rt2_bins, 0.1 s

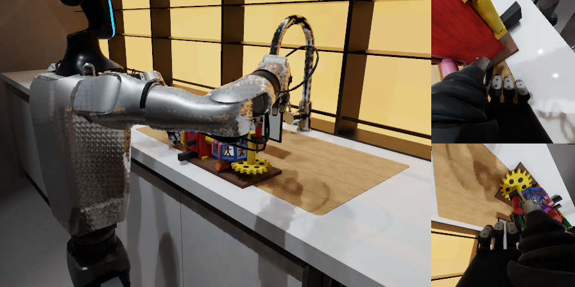R 355 -124 155, -12 28 -95, -85 -52 -4, 22, tips -5 -77 141, -4 -115 142, 3 -82 91, 19 -84 92, 32 -91 85. L 364 150 32, 4 -92 -40, 43 37 -82, 0, tips 1 95 132, 0 111 134, 6 89 85, 19 95 85, 32 100 78. Camera -221 -670 378, 60 73 -33, 77 -64 0

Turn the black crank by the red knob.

0 128 128 128 128 128 128 182 128 128 128 128 128 128 128 128 128 128 128 128 128 128 128 128 128 128 128 128 128 255 128 128 128 128 128 128 128 128 128 128 128 128 128 128 128
